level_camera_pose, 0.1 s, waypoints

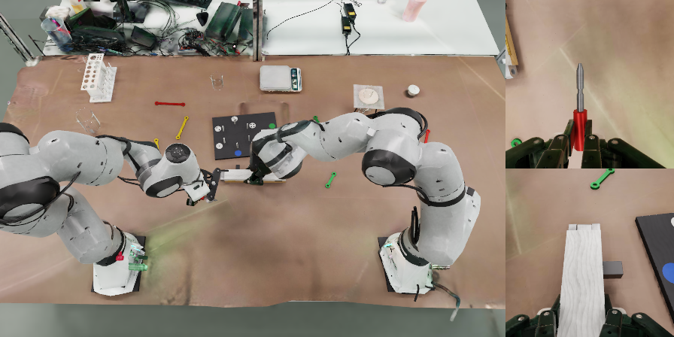R -28 1269 610, -61 79 -1, 0 1 100, 45. L -210 1194 490, 1 100 2, -18 2 -98, 14. Camera 1286, 0 89 45, 100 0 0
R493817402439579499500501600045 L448798372501600502482502402014

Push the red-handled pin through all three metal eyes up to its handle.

R493817402438579500500500600005 L452800373499600500508500400000
